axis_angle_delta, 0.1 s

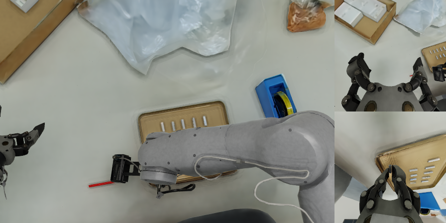R 320 34 41, 0 0 -100, 97 -25 0, 7. L 457 340 262, 78 -22 -59, -28 -96 -1, 121. Camera 192 43 1201, 24 -4 -97, -16 -99 0

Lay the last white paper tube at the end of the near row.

right position: 0.2 -0.1 0.1; rotation: -0.03 0.01 -1.00 2.8; gripper: 0.1
